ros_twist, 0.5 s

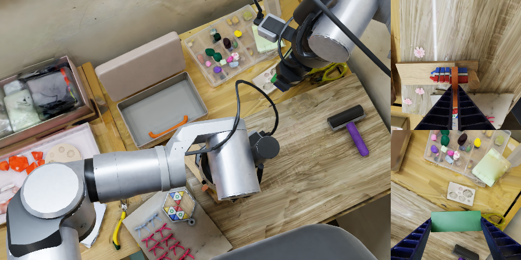R 428 -277 117, 17 12 -98, 57 -82 0, 80. L 255 -52 59, 0 0 -100, -94 -33 0, 9. Camera 181 19 957, 21 -7 -97, -32 -95 0

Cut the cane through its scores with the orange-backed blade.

right_twist: {linear: {x: 0.000, y: 0.000, z: 0.000}, angular: {x: 0.00, y: 0.00, z: 0.00}}
right_gripper: {position: 0.066}
left_twist: {linear: {x: 0.000, y: 0.000, z: 0.060}, angular: {x: 0.00, y: 0.00, z: 0.00}}
left_gripper: {position: 0.000}
